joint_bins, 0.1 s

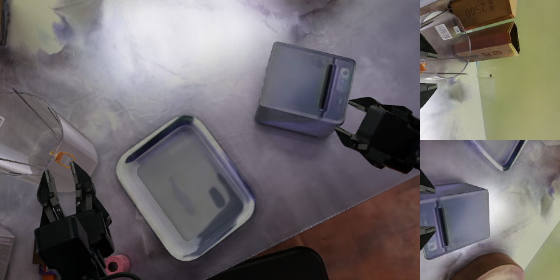R joints 29 -35 -2 -155 20 64 47, 331 -243 210, 60 31 -73, 70 -65 30, 39. L joints 31 12 -11 -167 15 64 32, 342 198 297, 92 11 -37, 8 -99 -9, 30. Camera 206 25 1006, 19 -5 -98, -26 -97 0

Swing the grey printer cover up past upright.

121 117 142 128 132 131 128 44 117 128 131 133 139 133 136 56
